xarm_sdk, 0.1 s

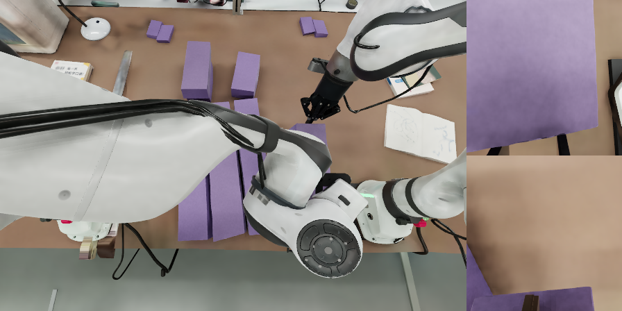R 248 -247 154, -35 13 -93, -9 -99 -10, 0. L -17 -242 149, 17 -42 -89, -7 -91 41, 39. Camera -29 15 695, 28 -1 -96, 1 -100 1
right.set_servo_cartesian([247.9, -247.3, 154.4, -173.9, 21.0, -3.2])
right.set_gripper_position(0)
left.set_servo_cartesian([-17.5, -241.6, 148.5, 155.3, -10.6, 0.5])
left.set_gripper_position(377)

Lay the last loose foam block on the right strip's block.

right.set_servo_cartesian([302.8, -220.6, 152.8, -171.8, 20.8, -1.9])
left.set_servo_cartesian([62.2, -194.5, 150.6, 156.6, -9.8, -0.2])
left.set_gripper_position(378)
